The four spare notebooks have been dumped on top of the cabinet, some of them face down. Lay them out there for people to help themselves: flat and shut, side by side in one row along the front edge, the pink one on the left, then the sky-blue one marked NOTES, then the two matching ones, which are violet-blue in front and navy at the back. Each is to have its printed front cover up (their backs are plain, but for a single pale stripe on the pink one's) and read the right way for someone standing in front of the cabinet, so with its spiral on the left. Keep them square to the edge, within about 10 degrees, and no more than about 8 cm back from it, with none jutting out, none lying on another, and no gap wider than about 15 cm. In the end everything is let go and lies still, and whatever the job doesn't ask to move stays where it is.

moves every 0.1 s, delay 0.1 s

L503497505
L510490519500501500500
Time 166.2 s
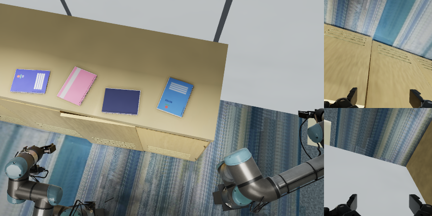C570 R693839369494588547401498490088 L346836322492587548401498488088

L522481540500502500500
L539471566500504500500
L558463592500506499500
L580461614501507499500
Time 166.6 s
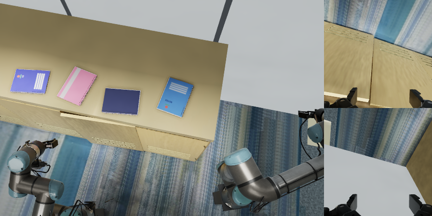C570 R693839369494588547401498490088 L351832330493587548401498490088

L568470594501506499500
L585474606501506499500
L565484577500505500500
L585487592500506500500
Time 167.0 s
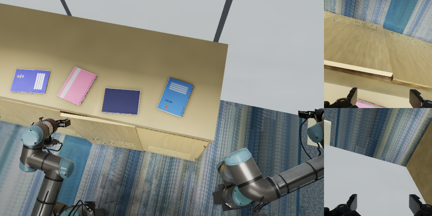C570 R693839369494588547401498490088 L368823355497587549400499495088

L607494604500507500500
L591497585501505500500
L610505593501506499500
L583507566501504499500
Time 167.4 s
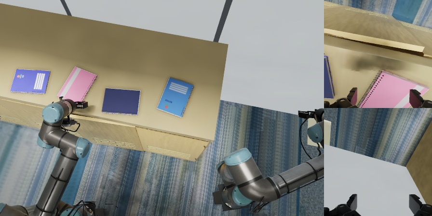C570 R693839369494588547401498490088 L389821378499587549400499500088

L599514572501505499500
L609521572500506499500
L589519557500505500500
L593523554500505500500
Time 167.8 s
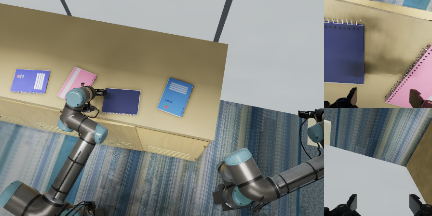C570 R693839369494588547401498490088 L411824396502587550400500504088

L584524545500504500500
L570521535501503500500
L550516524
L531510514
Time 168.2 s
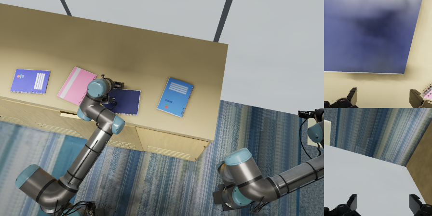C570 R693839369494588547401498490088 L431829408504587550400500508088

L517506508
L509503504
L504501502
hold
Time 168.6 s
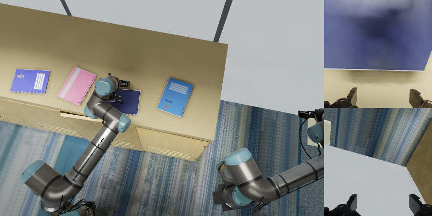C570 R693839369494588547401498490088 L437831410504586550400500509088

hold
L498499500
L498499499
L498500499
L498500499
L498500499
L498500499
L498500499
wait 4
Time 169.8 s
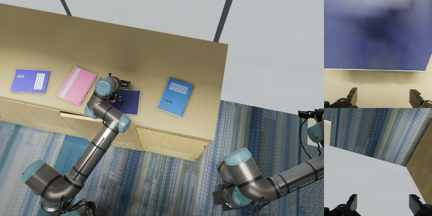C570 R693839369494588547401498490088 L437831410504586550400499509088

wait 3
L503503498495500500500
L506507496490499500500
L508511494485499501500
L510514493482498502500
L507517493485499502500
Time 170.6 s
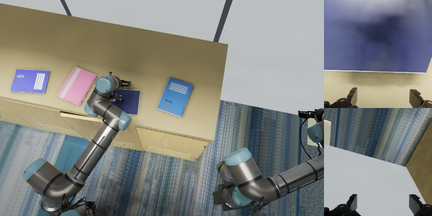C570 R693839369494588547401498490088 L438832410504590544400500508088

L505520493489499501500
L502521494494499501500
L500517490497498500500
L497513486498496500500
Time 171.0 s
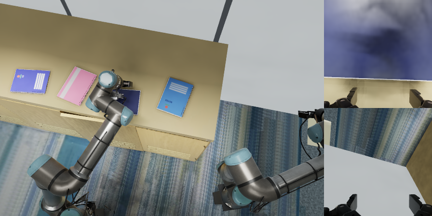C570 R693839369494588547401498490088 L440836408503594535400500507088

L496507481499494500500
L495503478500493500500
L494501477500493500500
L495500478500493500500
